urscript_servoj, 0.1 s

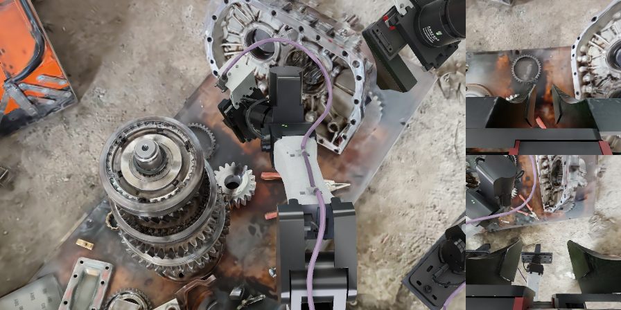R joints -10 86 110 -86 -6 -10, 281 -248 418, 48 2 -88, 3 -100 0, 87. L joints -41 134 97 -6 -38 -32, 491 -100 146, 83 8 -55, 12 -99 3, 30. Camera 152 217 1049, 28 -26 -92, -69 -73 0
servoj([-0.1799, 1.4997, 1.9216, -1.5024, -0.1025, -0.1832]) # right
rq_move(0) # right
servoj([-0.7186, 2.3414, 1.6891, -0.1078, -0.6584, -0.5569]) # left
rq_move(167) # left

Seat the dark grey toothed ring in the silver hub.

servoj([-0.6798, 2.5958, 2.0014, -0.2810, -0.7826, -0.6813]) # left
rq_move(169) # left
